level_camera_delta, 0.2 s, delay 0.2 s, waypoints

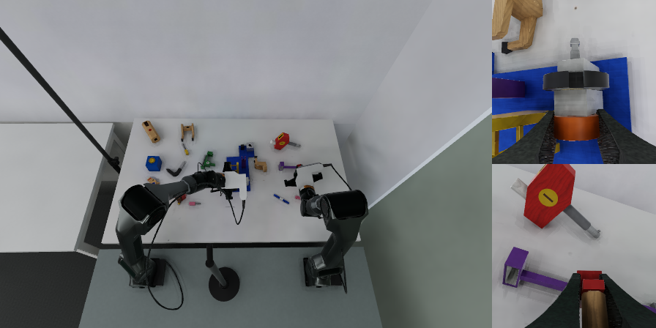R 234 905 499, -1 38 92, 96 -26 11, 18. L -27 934 458, 43 81 40, 6 42 -91, 34. Camera 980, 1 87 50, 100 -1 0

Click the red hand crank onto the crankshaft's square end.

R471497500502478498482 L500500500501500500496
